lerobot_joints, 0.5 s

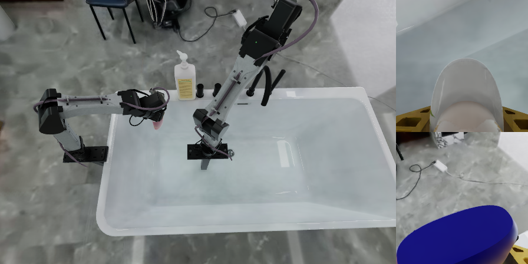R joints -40 82 116 -62 -14 -6, 303 -515 931, 81 -37 -45, -42 -91 -2, 53. L joints -72 107 82 -50 -20 -44, 181 -55 575, 41 -12 -90, -41 -91 -6, 39. Camera -235 -241 1383, 35 -2 -94, -3 -100 1
{"right_j1.pos": -40.1, "right_j2.pos": 82.2, "right_j3.pos": 116.3, "right_j4.pos": -61.6, "right_j5.pos": -13.7, "right_j6.pos": -6.1, "right_grip.pos": 56, "left_j1.pos": -72.0, "left_j2.pos": 106.6, "left_j3.pos": 81.9, "left_j4.pos": -50.5, "left_j5.pos": -20.1, "left_j6.pos": -44.1, "left_grip.pos": 42}

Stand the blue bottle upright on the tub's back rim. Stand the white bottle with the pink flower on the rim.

{"right_j1.pos": -25.2, "right_j2.pos": 74.2, "right_j3.pos": 108.6, "right_j4.pos": -60.8, "right_j5.pos": 2.0, "right_j6.pos": 1.1, "right_grip.pos": 13, "left_j1.pos": -65.1, "left_j2.pos": 103.2, "left_j3.pos": 91.6, "left_j4.pos": -55.4, "left_j5.pos": -15.3, "left_j6.pos": -31.5, "left_grip.pos": 0}
